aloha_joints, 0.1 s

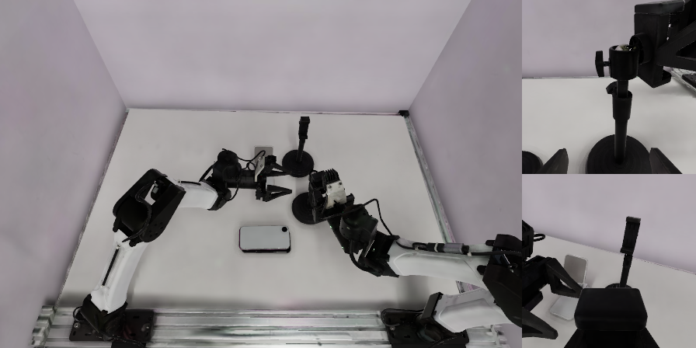R joints 54 85 34 41 36 0, 318 -127 202, 94 31 -15, 32 -94 10, 34. L joints -37 135 79 55 54 2, 367 -51 136, -3 -100 -3, -100 4 -1, 62. Camera -103 34 888, 55 -1 -84, 0 -100 1
[-0.645, 2.358, 1.375, 0.956, 0.950, 0.030, 0.65, 0.938, 1.486, 0.592, 0.724, 0.622, -0.001, 0.36]

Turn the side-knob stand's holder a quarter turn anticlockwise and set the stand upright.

[-0.647, 2.361, 1.358, 0.947, 0.975, 0.046, 0.66, 0.941, 1.469, 0.635, 0.752, 0.641, -0.019, 0.00]
